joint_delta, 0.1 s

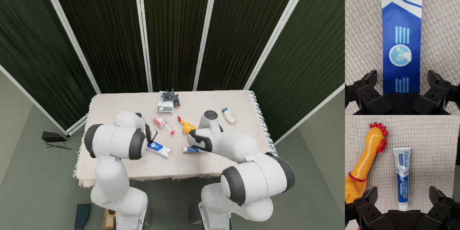R joints 3 -16 7 -162 3 146 53, 356 -189 135, -1 0 -100, -100 1 1, 85. L joints -15 11 3 -151 -27 158 85, 396 161 29, -8 -14 -99, -89 46 0, 85. Camera -148 38 1245, 54 -4 -84, -3 -100 3

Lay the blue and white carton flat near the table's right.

L501509495505490504507500
